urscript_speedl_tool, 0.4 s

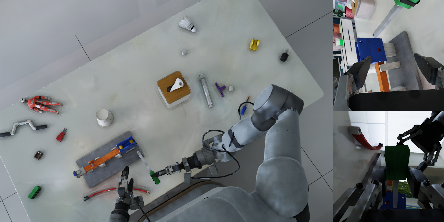R -50 1270 57, -95 9 -31, -6 -99 -9, 32. L -145 1256 63, 9 56 83, 16 81 -56, 71. Camera 1365, 0 97 24, 100 0 0

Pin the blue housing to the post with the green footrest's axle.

speedl(in_tool([-0.015, -0.017, 0.040, -0.12, -0.07, 0.08]), a=5) # right
rq_move(255) # right
speedl(in_tool([-0.002, 0.000, 0.000, 0.00, 0.00, 0.00]), a=5) # left
rq_move(77) # left
